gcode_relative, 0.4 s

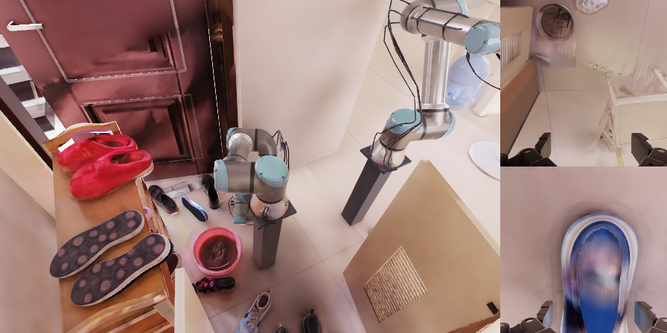R -354 -270 23, -31 13 -94, -39 -92 0, 87. L 381 358 989, 48 -1 -88, -1 100 -1, 88. Camera 516 -635 1522, -58 28 -76, 43 90 0

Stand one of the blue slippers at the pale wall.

T1 G91 G1 X-0.1 Y0.0 Z-0.3 A0.3 B0.1 C0.0 S46.3
